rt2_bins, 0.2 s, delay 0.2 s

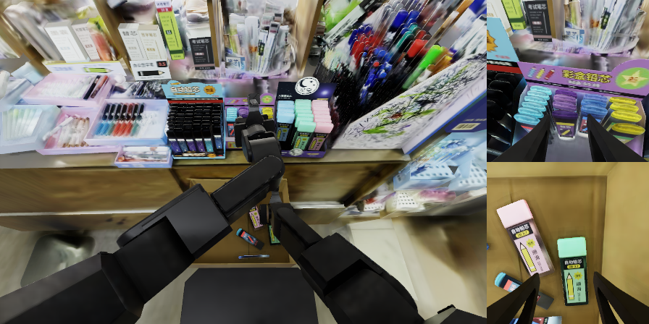R 450 -83 90, 24 1 -97, 0 -100 -1, 57. L 636 11 409, 91 18 -38, 19 -98 -2, 39. Base. Camera 218 25 882, 50 0 -86, 0 -100 0

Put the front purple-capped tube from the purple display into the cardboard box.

0 128 128 128 128 128 128 107 131 133 130 131 126 128 152 128 128 128
